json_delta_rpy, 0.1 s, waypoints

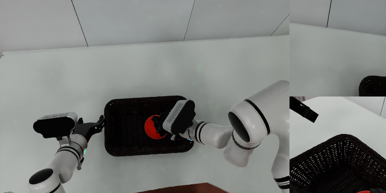R 361 14 132, 42 55 -72, 79 -61 -1, 2. L 357 214 182, 64 -13 -75, 0 -98 17, 61. Camera 111 68 1017, 35 -3 -94, -7 -100 0

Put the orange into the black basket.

{"right": {"position": {"x": 1.2, "y": -1.3, "z": -21.4}, "rotation": {"roll": 0.0, "pitch": 0.0, "yaw": -0.1}, "grip": 0.00}, "left": {"position": {"x": 0.9, "y": 0.7, "z": -0.1}, "rotation": {"roll": -0.1, "pitch": 0.1, "yaw": -0.3}, "grip": 1.00}}
